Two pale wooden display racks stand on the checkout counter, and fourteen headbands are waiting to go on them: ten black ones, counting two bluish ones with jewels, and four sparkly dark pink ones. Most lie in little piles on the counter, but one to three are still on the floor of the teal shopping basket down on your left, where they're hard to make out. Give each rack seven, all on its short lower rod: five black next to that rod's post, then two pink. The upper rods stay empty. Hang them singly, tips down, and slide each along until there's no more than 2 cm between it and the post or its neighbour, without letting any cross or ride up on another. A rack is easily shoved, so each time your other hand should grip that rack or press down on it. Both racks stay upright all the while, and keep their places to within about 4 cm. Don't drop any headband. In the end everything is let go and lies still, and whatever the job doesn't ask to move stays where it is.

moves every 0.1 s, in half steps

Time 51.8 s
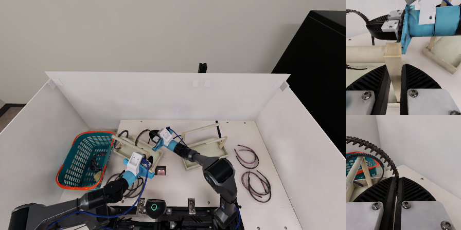C550 R471694373421519558559499580003 L474688331540549578589499454015

R470556477520478510499
R479540483516482509499
R485530485514486508499
R486522488511490509499
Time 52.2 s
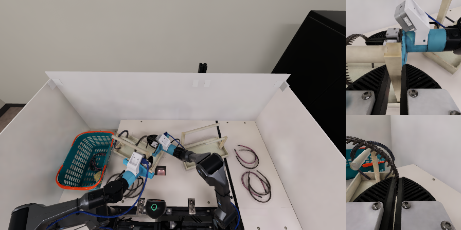C550 R466703370415514551551495586003 L474688331540549578589499454015

R486516492510492508499
R486510492510492508499
R489502495510494508499
R489498495510494508499
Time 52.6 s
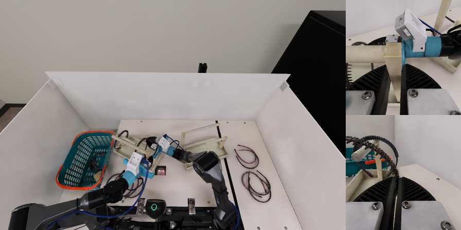C550 R465706369413511549548494587003 L474688331540549578589499454015

R489500495510494506499
R488500493509494506499
R488502493509494506499
R491496494508494507499
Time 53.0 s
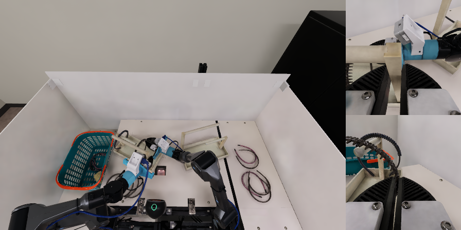C550 R463708369412509546546493589003 L474688331540549578589499454015

R495492496506496507499
R497488497506498507499
R500488500504500506499
R500488500504500506499
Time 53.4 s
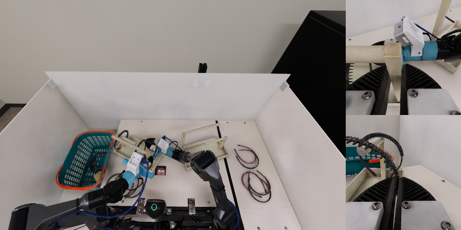C550 R462709368411509545545492589003 L474688331540549578589499454015

R500488500504500506499
R500490500
R501494503
hold
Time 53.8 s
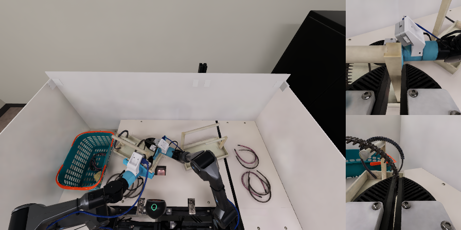C550 R462707368411506545544492589003 L474688331540549578589499454015

hold
hold
hold
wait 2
R493500508502506494499
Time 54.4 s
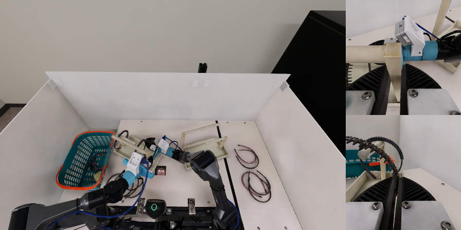C550 R462707368411506545545492589003 L474688331540549578589499454015

R483500515503512488499
R462506524503510488499
R447508528501506492499
R439506533
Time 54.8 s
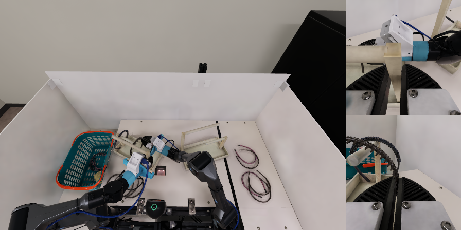C550 R456706372413507549548487587003 L474688331540549578589499454015

R437512533
R437512533495502496499
R440510532495502496499
R459508520495502496499
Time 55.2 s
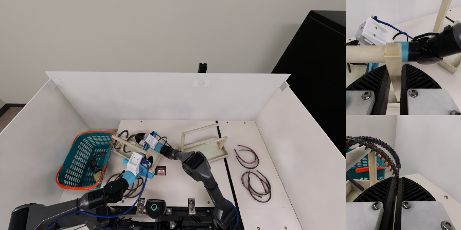C550 R445707377413507550548486586003 L474688331540549578589499454015

R466508519494500498499
R466508519494500498499
R472508517
R474512511
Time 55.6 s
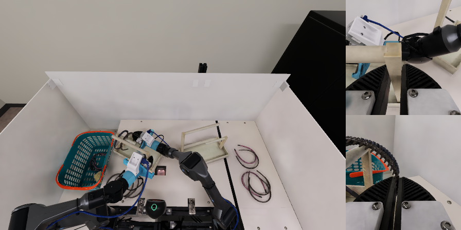C550 R440707381414507550549487586002 L474688331540549578589499454015

R475512507
R479514504
R481514503
R483514504
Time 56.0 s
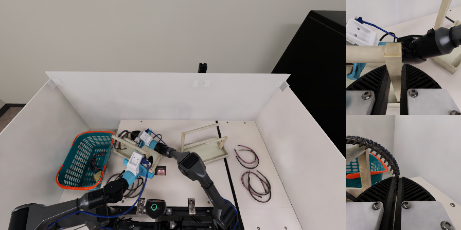C550 R437708382414508550549487586002 L474688331540549578589499454015

R484512502
R484510502
R482508501
R487508501
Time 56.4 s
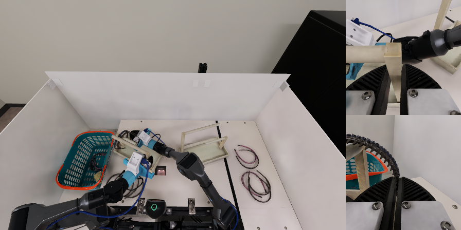C550 R435709384414508550549487586002 L474688331540549578589499454015

R492508499
R497508497497500497514
R497508497497500497514
R497508497498498495509
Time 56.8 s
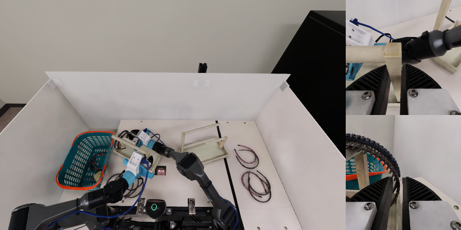C550 R434709384414508550549488586014 L474688331540549578589499454015

R499506497
hold
hold
R502496501
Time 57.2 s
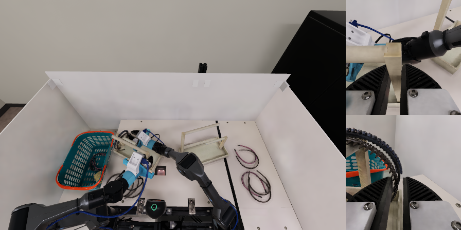C550 R434711383414510549548487587015 L474688331540549578589499454015

R502496501
R500496500
R502496501
hold
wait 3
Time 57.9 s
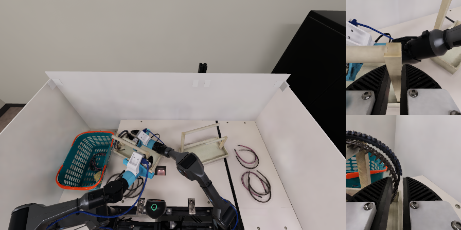C550 R434710383414510549548487587015 L474688331540549578589499454015

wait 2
R516502492
R531502482
R543502474
R550498477
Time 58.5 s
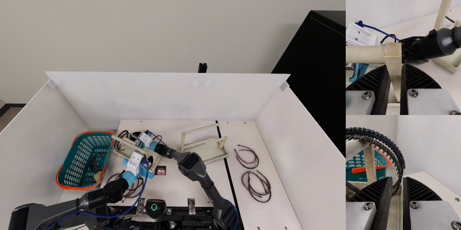C550 R438711379413512548547488587015 L474688331540549578589499454015

R565486490500508504500
R575474501497514507500
R591448511492522510500
R599426517488528513500
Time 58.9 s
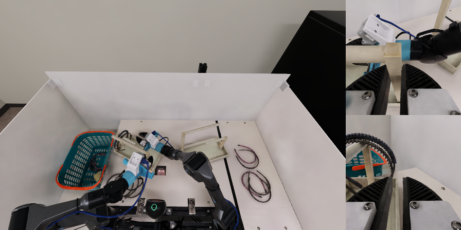C550 R451706378417512554554492584015 L474688331540549578589499454015

R598406519482534512500
R596398518478536512500
R593400514472536510500
R593406514468534511500
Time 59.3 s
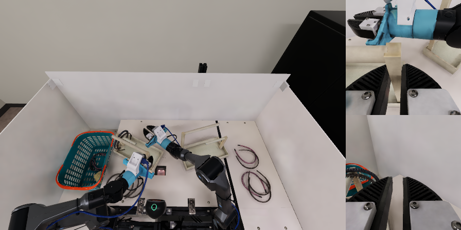C550 R466687380428513568569504573015 L474688331540549578589499454015

R596414513468532511500
R599420510468530511500
R599430506468528509500
R599438501470526509500
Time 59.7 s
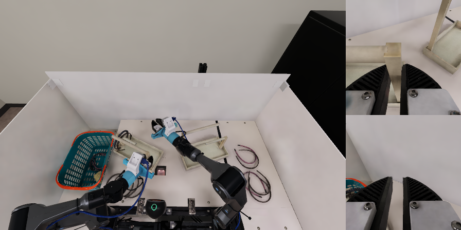C550 R482671380439520576579518559015 L474688331540549578589499454015

R592452497473524508500
R585460494477522510500
R572470493481518510500
R574478489481518510500
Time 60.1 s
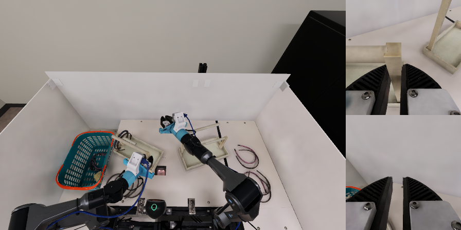C550 R495662379447526580584529546015 L474688331540549578589499454015

R580484485481520510500
R576492483481518510500
R577498480480520511500
R580504479480520511500
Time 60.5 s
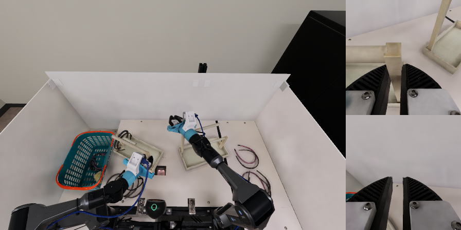C550 R508659375453530583586537535015 L474688331540549578589499454015

R577508480481520510500
R578512478481522510500
R582516475483522510500
R579516476484522508500
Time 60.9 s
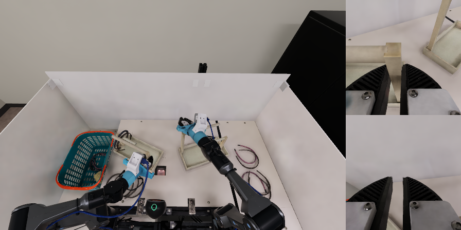C550 R522658371462535586586547520015 L474688331540549578589499454015

R579520476484522508500
R580522474483524510500
R574524476484522508500
R575526475484524508500
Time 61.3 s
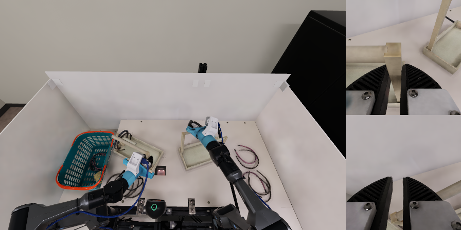C550 R534660366471539587585553505015 L474688331540549578589499454015

R578528473484524508500
R571528475485522511500
R573534476485524509500
R571538473483524510500
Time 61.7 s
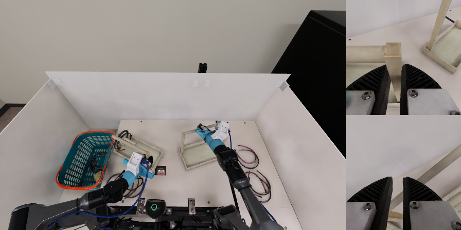C550 R547663361480544588581558489015 L474688331540549578589499454015

R571538475483524510500
R573542474483526510500
R571546473482526512500
R568546476482526512500
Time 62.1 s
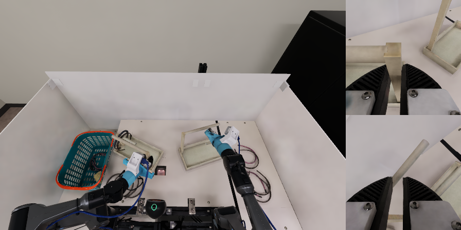C550 R559668356491550586575561472015 L474688331540549578589499454015

R567548478482526512500
R568552476484526513500
R564550476484524513500
R564552476484524513500
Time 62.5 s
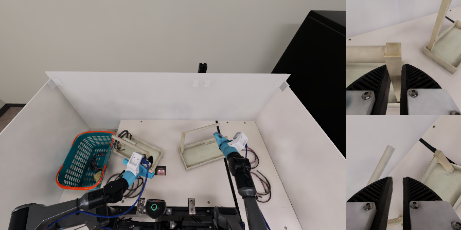C550 R571675352501556583564563456015 L474688331540549578589499454015

R564554476484526513500
R560552479485524511500
R561554477485524511500
R566556477484526513500
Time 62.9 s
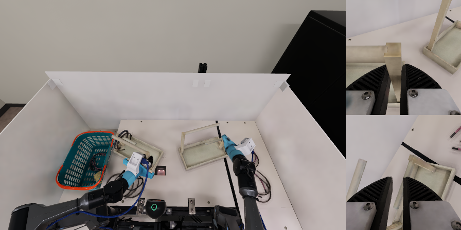C550 R581681347510562578553563443015 L474688331540549578589499454015

R561558477484524513500
R562560476482524512500
R563562474481524514500
R562560476481524514500
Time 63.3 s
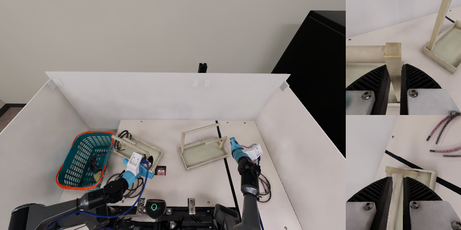C550 R592688343517568571539562432015 L474688331540549578589499454015

R563562474481524514500
R563562474483524515500
R559560472483524515500
R538546481487516512500
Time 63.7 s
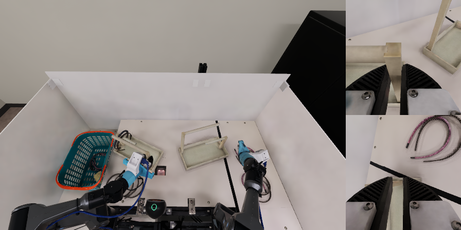C550 R602695339522574563524559423015 L474688331540549578589499454015

R530540484489512511500
R528538483492512510500
R529536486492512510500
R524532488493508508500
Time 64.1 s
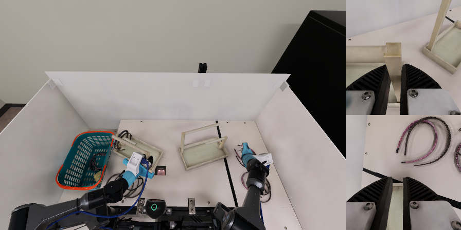C550 R607699336524577559516557419015 L474688331540549578589499454015

R519530490493506508500
R516524492493506506500
R514524493493506506500
R514522493495506507500
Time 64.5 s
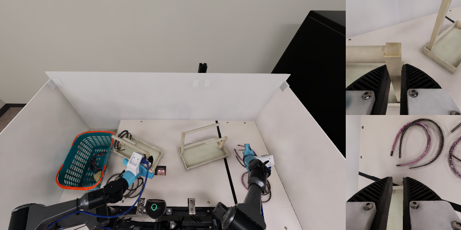C550 R609701335525579557512556418015 L474688331540549578589499454015

R516520493495506507500
R515520495496504505500
R509516499
R504512502
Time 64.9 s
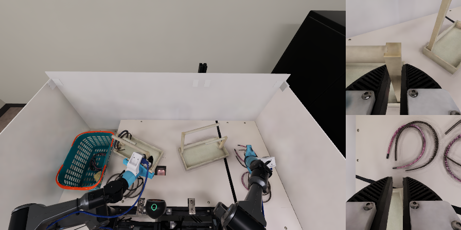C550 R611703333525580555509555417015 L474688331540549578589499454015

R504510502
R504508502
R501508503
R501508503
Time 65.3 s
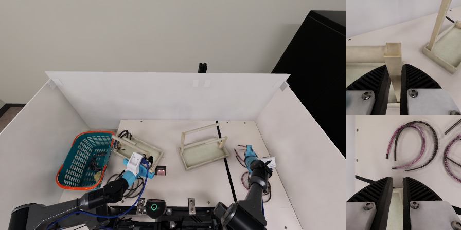C550 R611704333525580555509554417015 L474688331540549578589499454015

R501506503
hold
hold
hold
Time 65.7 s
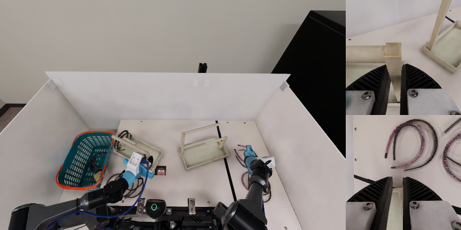C550 R611704333524581554509554416015 L474688331540549578589499454015

hold
R504506500498508506500
R507516499495514513500
R510526497492522520500
R509534493489526526500
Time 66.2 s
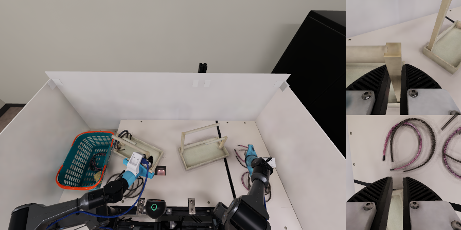C550 R613706334522583551497553415015 L474688331540549578589499454015

R510538491488530530500
R510540491486532529500
R510540491486532529500
R508540490486532529500
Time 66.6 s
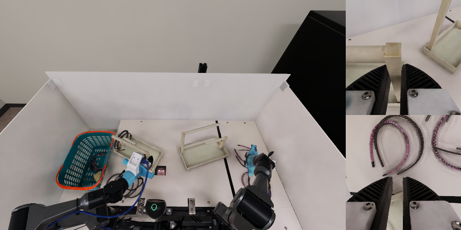C550 R614712334516589542474545414015 L474688331540549578589499454015

R508540490486534529500
R508540490484534528500
R508538490484534528500
R506538490484534528500
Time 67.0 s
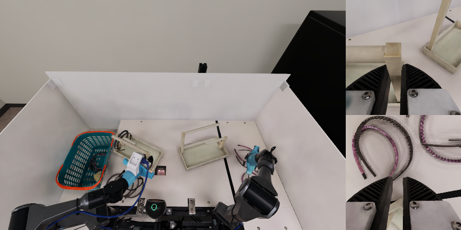C550 R615718334508594533452533419015 L474688331540549578589499454015

R502526490488524519500
R500522489489522517500
R502522490489520515500
R502522490489520515500
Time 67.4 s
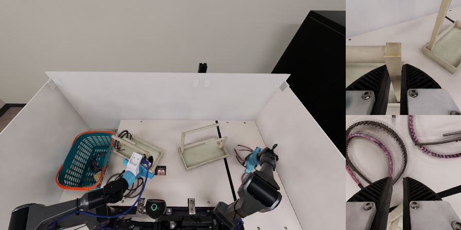C550 R616722334503596528440524424015 L474688331540549578589499454015

R500518489490514513500
R500516489490514513500
R499516491490516513500
R497518490490518513500
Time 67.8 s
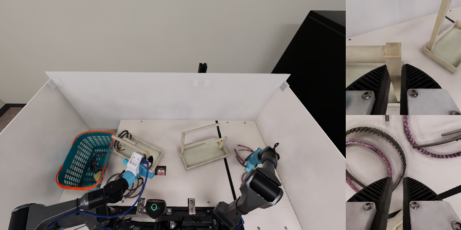C550 R617724334499597525433518428015 L474688331540549578589499454015

R497516490491516511500
R496510490493510508500
R496506490494504504500
R495502491
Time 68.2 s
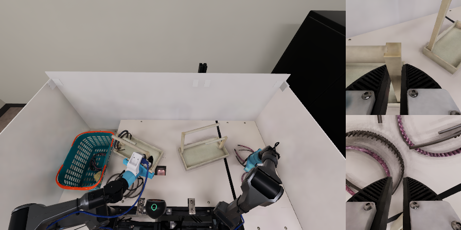C550 R617725334497597523429514431015 L474688331540549578589499454015

R495502491
R495502491
R496502490
R497502492
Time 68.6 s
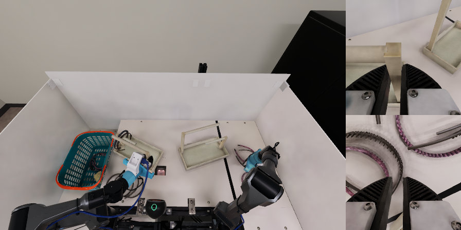C550 R617725334497598522429513431015 L474688331540549578589499454015

R498502495
hold
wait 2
R501518498502500501500
R503534499503500503500
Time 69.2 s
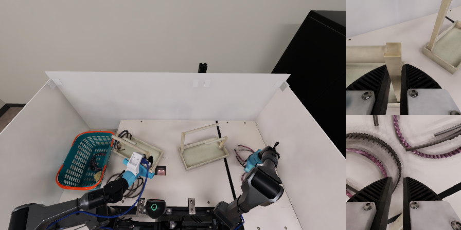C550 R616726333496598521428512431015 L474688331540549578589499454015

R501536498
R502530501
R501520503
R503516503
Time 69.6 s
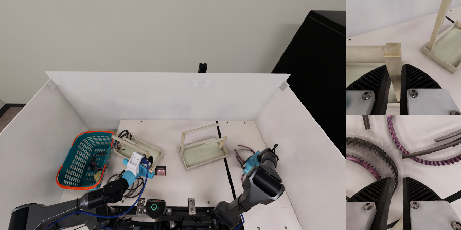C550 R616731332495598521429511431015 L474688331540549578589499454015

R501514503
R502512501
R500512500
R500512500
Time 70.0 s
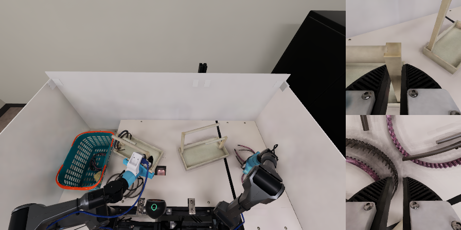C550 R617732332495598521429511431015 L474688331540549578589499454015

R499512502
R501510503
R501510503
R499510502
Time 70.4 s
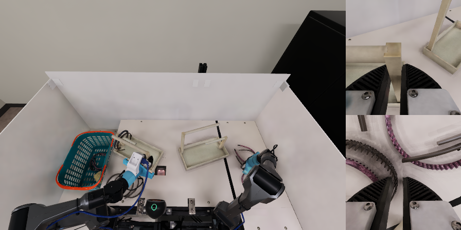C550 R617733332495598521429511431015 L474688331540549578589499454015

R499508502
R499506502
R499506502
R499504502
